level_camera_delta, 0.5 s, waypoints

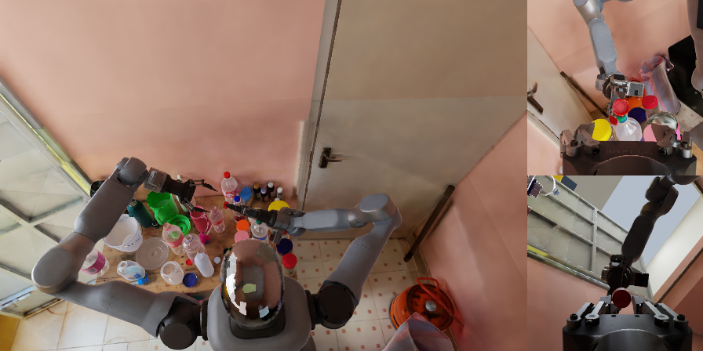R -155 999 541, -88 -47 6, 37 -76 -54, 28. L -210 983 550, 82 57 -7, -31 34 -89, 79. Camera 1407, -2 83 56, 100 2 0

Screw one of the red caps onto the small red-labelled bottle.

R504492502531501470484 L470560530490492507501
